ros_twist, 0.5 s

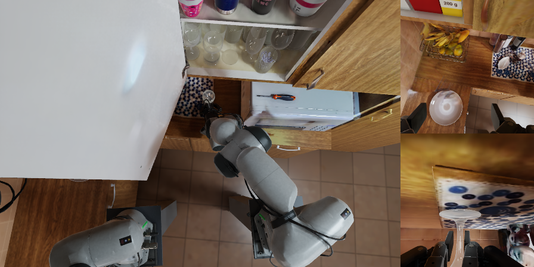R 631 -77 42, 87 8 -48, -9 100 0, 20. L 345 526 760, 47 1 -88, 2 -100 0, 89. Camera 160 4 1496, 19 -1 -98, -6 -100 0

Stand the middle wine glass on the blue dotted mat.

right_twist: {linear: {x: -0.068, y: -0.004, z: 0.029}, angular: {x: 0.00, y: 0.00, z: 0.00}}
right_gripper: {position: 0.044}
left_twist: {linear: {x: 0.000, y: 0.000, z: 0.000}, angular: {x: 0.00, y: 0.00, z: 0.00}}
left_gripper: {position: 0.089}
